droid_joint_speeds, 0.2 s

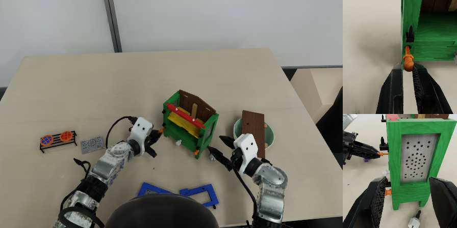R joints -24 -14 -25 -12 -1 35 64, 351 -145 123, 73 65 -19, 66 -75 0, 46. L joints -51 27 -30 28 -35 20 -17, 431 22 62, 70 -62 -35, -65 -76 3, 11. Camera 19 2 671, 63 -3 -78, -2 -100 2

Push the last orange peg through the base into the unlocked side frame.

[0.00, 0.00, 0.00, 0.00, 0.00, 0.00, 0.00, 0.42, -0.06, -0.06, -0.01, 0.13, 0.02, -0.04, -0.02, 1.00]
